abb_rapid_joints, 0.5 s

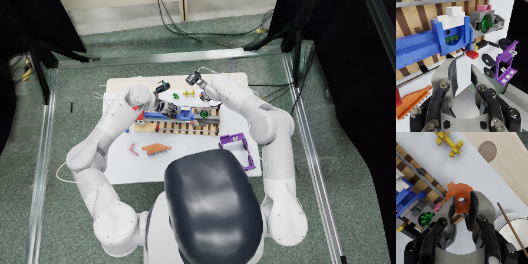R joints 19 -92 -66 -60 47 -6 32, 602 -56 114, 37 19 -91, 67 -74 12, 19. L joints 26 -57 -17 -68 -26 12 -64, 501 81 133, 1 -65 -76, -10 -75 65, 19. Camera 9 16 1235, 33 -2 -94, -5 -100 0
T_ROB_R: MoveAbsJ [18.9,-92.0,-65.7,-60.1,46.8,-6.0,32.3], vmax, fine, tool0;
T_ROB_R: g_MoveTo 18.8;
T_ROB_L: MoveAbsJ [26.2,-57.3,-17.3,-67.9,-26.0,11.5,-63.9], vmax, fine, tool0;
T_ROB_L: g_MoveTo 18.7;

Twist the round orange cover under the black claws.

T_ROB_R: MoveAbsJ [24.9,-88.6,-66.4,-64.6,36.6,-23.0,28.0], vmax, fine, tool0;
T_ROB_R: g_MoveTo 0.0;
T_ROB_L: MoveAbsJ [25.2,-66.3,-16.6,-53.8,-27.2,5.8,-69.1], vmax, fine, tool0;
T_ROB_L: g_MoveTo 18.6;
